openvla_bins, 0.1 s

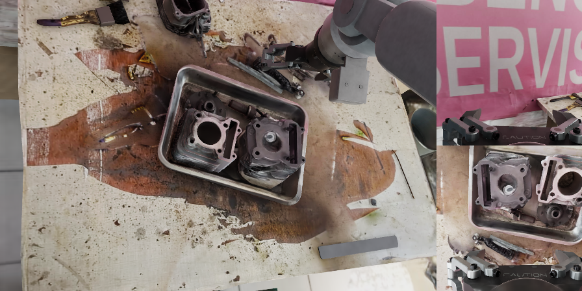R 127 -128 799, -22 7 97, -97 -14 -21, 100. L -538 -46 483, 5 -78 63, 93 27 26, 101. Camera 847, 36 -35 -86

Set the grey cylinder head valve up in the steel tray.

129 126 127 128 128 128 255 128 128 128 128 128 128 255
